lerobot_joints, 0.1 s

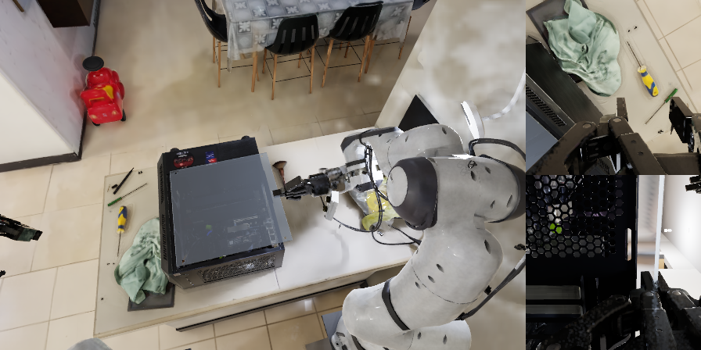R joints -25 18 12 -137 75 90 -68, 436 -143 207, 0 100 -4, 0 4 100, 5. L joints 124 73 -135 -129 43 81 9, 352 462 423, 15 -9 -98, 53 85 0, 41. Camera 4 0 1041, 52 -12 -85, -22 -98 0
{"right_j1.pos": -24.8, "right_j2.pos": 18.5, "right_j3.pos": 11.7, "right_j4.pos": -137.4, "right_j5.pos": 75.1, "right_j6.pos": 90.0, "right_j7.pos": -68.0, "right_grip.pos": 5, "left_j1.pos": 124.2, "left_j2.pos": 72.5, "left_j3.pos": -134.7, "left_j4.pos": -129.1, "left_j5.pos": 43.4, "left_j6.pos": 80.7, "left_j7.pos": 9.5, "left_grip.pos": 46}

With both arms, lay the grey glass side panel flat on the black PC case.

{"right_j1.pos": -25.3, "right_j2.pos": 20.9, "right_j3.pos": 11.5, "right_j4.pos": -136.8, "right_j5.pos": 75.0, "right_j6.pos": 88.7, "right_j7.pos": -69.1, "right_grip.pos": 0, "left_j1.pos": 124.2, "left_j2.pos": 72.5, "left_j3.pos": -134.7, "left_j4.pos": -129.1, "left_j5.pos": 43.4, "left_j6.pos": 80.7, "left_j7.pos": 9.5, "left_grip.pos": 46}
